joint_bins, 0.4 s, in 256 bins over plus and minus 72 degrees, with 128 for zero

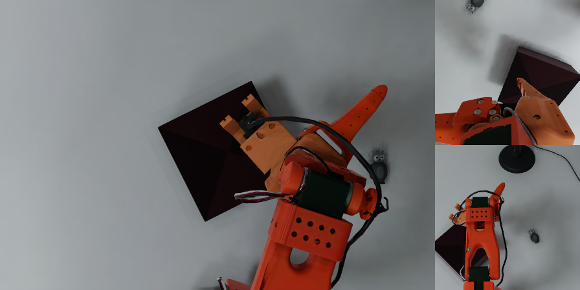R joints 17 -9 8 83 -23, 194 -61 113, 15 -4 -99, -73 67 -14, 115. Camera 190 33 606, 2 -2 -100, 2 -100 2

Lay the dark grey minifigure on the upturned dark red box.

141 181 81 132 106 255
